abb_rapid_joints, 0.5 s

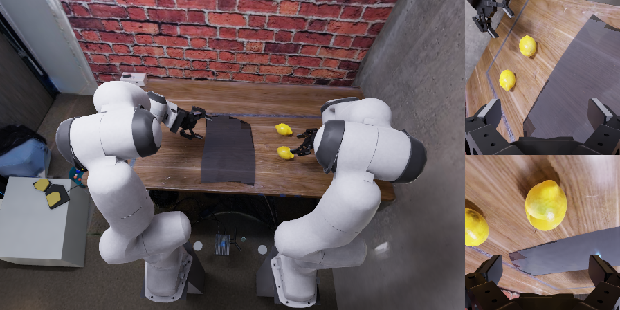R joints -6 9 -11 -139 68 129 -2, 496 -276 128, 30 64 -71, -91 42 -1, 85. L joints 18 12 -11 -128 -61 112 148, 515 135 196, 0 -84 -54, -54 45 -71, 85. Camera -187 6 1096, 53 1 -85, 3 -100 1
T_ROB_R: MoveAbsJ [-6.4,8.8,-11.2,-139.2,68.4,129.4,-2.3], vmax, fine, tool0;
T_ROB_R: g_MoveTo 84.8;
T_ROB_L: MoveAbsJ [18.2,12.2,-10.9,-127.7,-60.7,111.7,148.3], vmax, fine, tool0;
T_ROB_L: g_MoveTo 84.8;

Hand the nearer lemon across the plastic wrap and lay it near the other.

T_ROB_R: MoveAbsJ [-6.6,8.6,-11.4,-139.5,67.9,128.9,-1.7], vmax, fine, tool0;
T_ROB_R: g_MoveTo 84.5;
T_ROB_L: MoveAbsJ [18.2,12.2,-10.9,-127.8,-60.7,111.7,148.3], vmax, fine, tool0;
T_ROB_L: g_MoveTo 84.5;
